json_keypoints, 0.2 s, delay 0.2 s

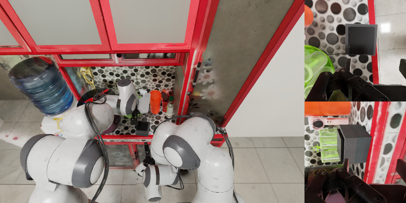R 395 28 47, 94 15 -31, -31 -5 -95, 80. L 524 81 195, 1 -11 -99, -99 12 -3, 81. Camera -43 -24 1075, 63 1 -78, -1 -100 -1
{"right": {"points": [282.1, 9.5, 84.3, 410.0, 30.7, 94.2, 379.0, 25.2, -1.0]}, "left": {"points": [522.2, 93.7, 313.8, 473.4, 86.7, 193.3, 573.8, 74.5, 195.8]}}

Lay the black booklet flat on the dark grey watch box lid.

{"right": {"points": [282.1, 9.5, 84.3, 409.9, 30.7, 93.9, 379.1, 25.3, -0.6]}, "left": {"points": [507.3, 102.1, 327.1, 455.3, 98.8, 207.5, 556.6, 85.8, 207.5]}}
